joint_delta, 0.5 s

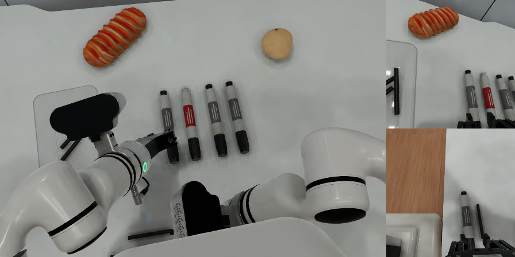R joints 43 98 29 105 -128 53 -10, 184 33 71, -2 50 -87, 100 4 0, 31. L joints -24 -112 135 96 -8 -59 -76, 369 50 57, 52 -27 -81, 5 -94 34, 28. Camera 97 22 774, 36 -4 -93, -11 -99 0

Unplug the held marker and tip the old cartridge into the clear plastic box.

R501587468360486440453501 L454586531526390544600499
